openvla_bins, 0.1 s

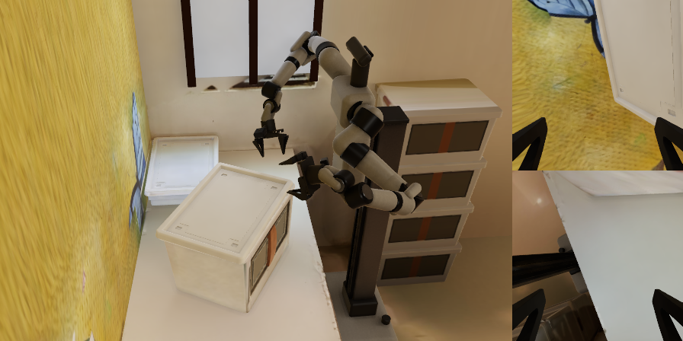R 68 -71 2051, 17 98 9, -89 11 44, 89. L 94 22 1551, -76 9 64, 28 94 20, 89. Camera 1381, 0 -83 -56

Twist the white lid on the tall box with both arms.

131 130 129 124 136 128 253 128 134 128 143 127 124 252
